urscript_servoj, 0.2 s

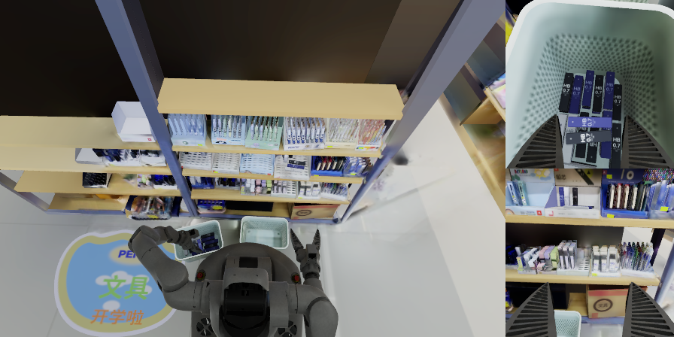R joints -128 3 9 -164 4 -17 5, 338 -270 539, 93 -2 -37, -1 -100 4, 116. L joints -18 49 148 -64 -62 -15 -17, 393 319 111, 15 -35 -93, -92 -38 0, 99. Camera -109 -12 1783, 54 0 -84, 2 -100 1
servoj([-2.2372, 0.0565, 0.1549, -2.8571, 0.0705, -0.2909, 0.0916]) # right
rq_move(7) # right
servoj([-0.3099, 0.8477, 2.5851, -1.1194, -1.0858, -0.2606, -0.2994]) # left
rq_move(45) # left

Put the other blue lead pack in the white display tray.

servoj([-0.2795, 0.8299, 2.5704, -1.0770, -1.0968, -0.2724, -0.3086]) # left
rq_move(41) # left
